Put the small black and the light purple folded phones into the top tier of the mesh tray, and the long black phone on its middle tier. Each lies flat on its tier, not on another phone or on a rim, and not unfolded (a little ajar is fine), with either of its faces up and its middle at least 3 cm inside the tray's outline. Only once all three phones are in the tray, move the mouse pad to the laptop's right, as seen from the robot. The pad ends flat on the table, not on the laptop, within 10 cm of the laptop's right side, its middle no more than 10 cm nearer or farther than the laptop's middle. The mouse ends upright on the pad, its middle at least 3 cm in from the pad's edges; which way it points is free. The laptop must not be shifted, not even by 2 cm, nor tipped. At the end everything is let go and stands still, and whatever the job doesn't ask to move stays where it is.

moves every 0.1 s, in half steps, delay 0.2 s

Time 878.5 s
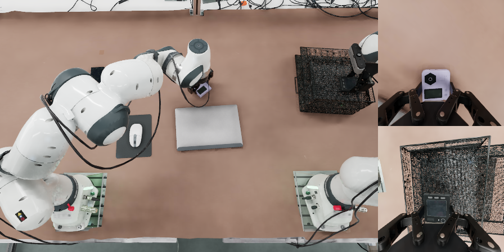C571 R673720377497599487510513599073e646584292 L512754394507599508576490564077e435630315

R526496525504492497490
R526496525504494497490
R526496525504494497490 L500496498
R523496524504494497490 L500496498
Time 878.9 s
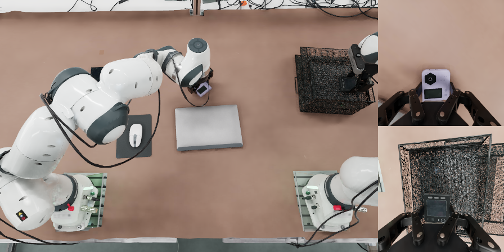C571 R674720378497599488509512599073e646584293 L512754395508599507576489564077e434630315

R519496521 L500496498
R511498516
R506500509
hold
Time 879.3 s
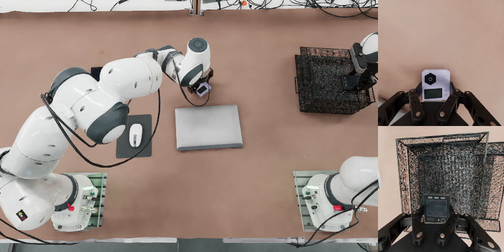C571 R677720380499599490507510599073e647585294 L512753395508599507576490564077e434630315

hold
R497498496
R497498496
R497498496
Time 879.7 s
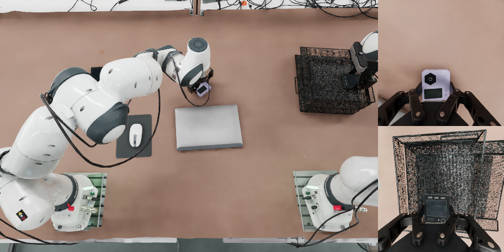C571 R677720381499599490507511599073e647585295 L512753395508599507576490564077e434630315

R497498496
R497498496
R497498496
R497498496
R497498496
R497498496
R497498496
R497498496
R497498496
R497498496
R497496496500502500516 L500498498500500500514
R498496498500502500516 L500498498500500500512
R498496498500502500516 L500498498500500500512
R498496498500500500513 L498500498500500500506
L495504497
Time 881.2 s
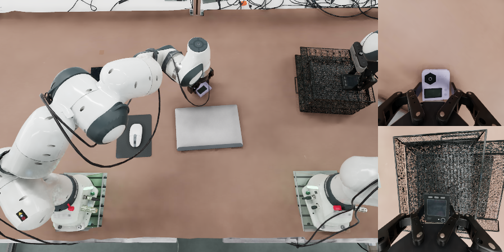C571 R677720381499599490507511599089e647585295 L512753395508599507576489564089e434630315

R497504496 L495506495
R498506498 L495508495
R498508498 L495506497
R498506498 L495506497
